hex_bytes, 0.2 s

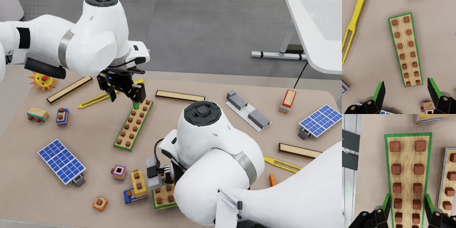R 58 698 295, 0 100 -1, -19 1 98, 64. L -145 603 542, 0 100 5, 92 2 -39, 79. Camera 738, 0 77 64, 100 0 0

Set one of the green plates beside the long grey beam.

800800800800800800BAE83E8258DB7F27DB7B416F
